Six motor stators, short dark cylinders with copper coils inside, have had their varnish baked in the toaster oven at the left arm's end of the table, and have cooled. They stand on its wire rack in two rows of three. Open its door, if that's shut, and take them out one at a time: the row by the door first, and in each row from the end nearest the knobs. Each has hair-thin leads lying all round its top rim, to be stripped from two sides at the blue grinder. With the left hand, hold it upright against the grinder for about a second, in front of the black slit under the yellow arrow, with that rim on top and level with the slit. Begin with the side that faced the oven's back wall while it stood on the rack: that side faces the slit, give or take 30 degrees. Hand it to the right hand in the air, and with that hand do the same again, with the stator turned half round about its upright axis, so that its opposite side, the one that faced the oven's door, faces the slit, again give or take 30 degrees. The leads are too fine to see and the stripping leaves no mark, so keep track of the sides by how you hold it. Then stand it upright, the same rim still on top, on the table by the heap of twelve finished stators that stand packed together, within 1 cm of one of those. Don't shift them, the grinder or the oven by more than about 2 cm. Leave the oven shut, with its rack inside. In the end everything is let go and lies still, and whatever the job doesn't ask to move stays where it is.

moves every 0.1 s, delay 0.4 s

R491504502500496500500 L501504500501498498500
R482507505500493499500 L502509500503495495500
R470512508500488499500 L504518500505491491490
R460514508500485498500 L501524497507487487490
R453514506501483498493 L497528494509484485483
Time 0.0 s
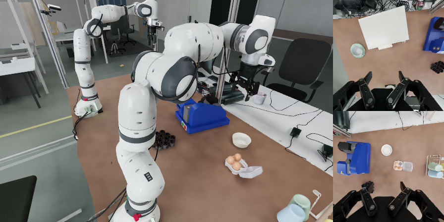C533 R592605443498600504547504412088e499545370 L467595651493600498547502412087e369548597

R449513504501482497493 L493530492511482484492
R448513503501482497491 L490531490512482484485
R448514503502482497500 L490531490514482485493
R449514503502483498495 L490532490515482486485
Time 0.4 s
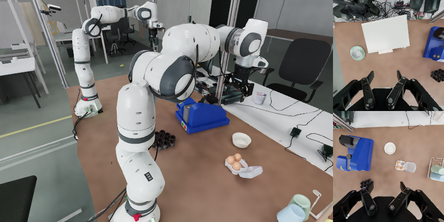C533 R586609447497600503556504417088e496544370 L472600653502600503554502416077e366546595

R450515504502483498500 L492532491516482486492
R450515504503483499500 L493531492517483487485
R450515505503482499500 L494530493517483487492
R450514505503482499500 L495529494517483487485
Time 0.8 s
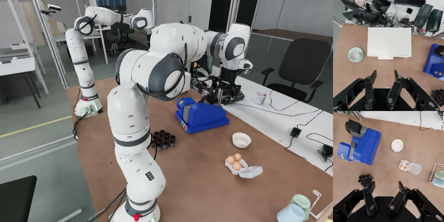C533 R572614451499600502570502428079e488542366 L474609653517597517569500428061e355543588

R451514506503482499500 L496528496517483487492
R451513506504483499493 L496528500518484488485
R451513506504483499493 L497528502519485488492
R451513505504483499491 L500532506520489488485
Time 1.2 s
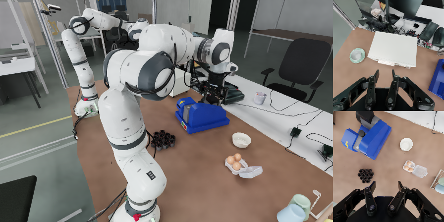C533 R560619454500600502581502442076e481541363 L475620652524590537581502442046e350541584

R451513505503482499500 L504537509521494488492
R451513505503482499495 L506541513520501488485
R451513506504482499500 L507543516519506488492
R452513506504482499500 L507543518518510489487
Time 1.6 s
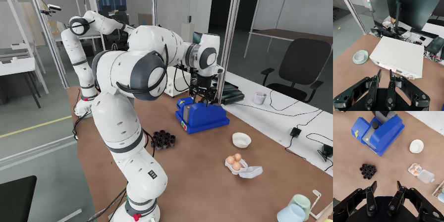C533 R547624457500600504590501457069e476540360 L475629652526577558590502457030e351541582

R452513505504483499500 L506541519518511489494
R452513504504483500489 L506538518517511489486
R453513505504483500489 L505534518517511489491
R453512505504482500489 L505526514514509490492
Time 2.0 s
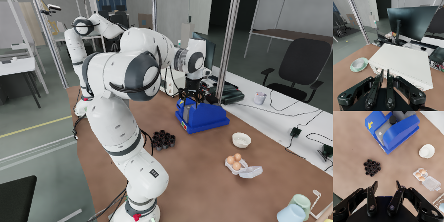C533 R533629461500600505596501473064e471540358 L477640656535557575590501457014e357543586

R456511505504483500500 L504519511510507492500
R466507502503487500500 L502509507506504495500
R471505501503489500500 L501501505504502496500
R474504500503490500500 L499495504503501497500
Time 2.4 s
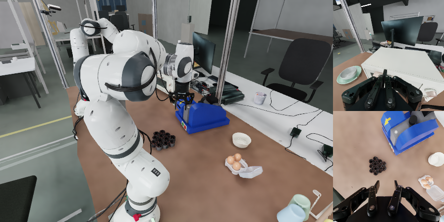C533 R520635464500600506600501490053e469541356 L478653661549538578584501446000e365546593

R476503500503491500500 L499493503502501498500
R477502500503492500500 L499494502
R482500499503494501500 L499494502
R484499498503495501500 L498494502
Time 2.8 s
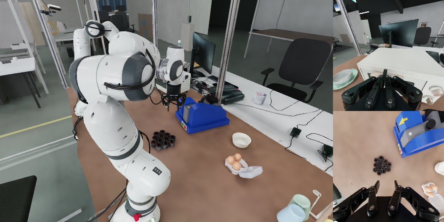C533 R511639466500600507600500504053e467541355 L479658663554532578582501443000e369548596

R486498498503496501500 L498495501
R486499498503496501500 L498496500
R485499498503495501500 L498497499
R485499498503495501500 L498498498
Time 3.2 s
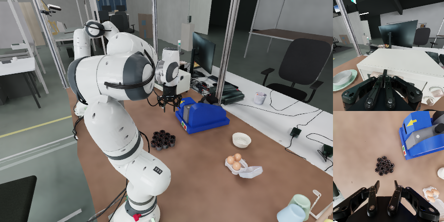C533 R505641468499600507599500511053e467541355 L480657663555531578582501442000e369548596

R486499498503495500500 L498498498
R489497498503497500500 L498499498
R491496497502498501500 L498500499
R493496496
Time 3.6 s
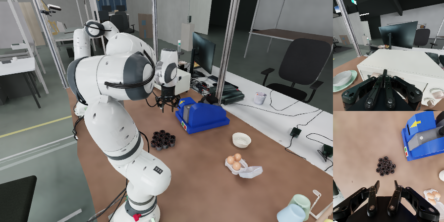C533 R503642468499600508599500515053e467541355 L480657664555530578582500442000e369548596

R494495496
R494495496
R494495496
R495496495
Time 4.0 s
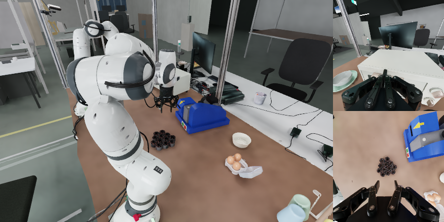C533 R501642469499600508599500517053e467541355 L479656664555530578582500442000e369548596

R497497495
R499498496
R500499498
hold
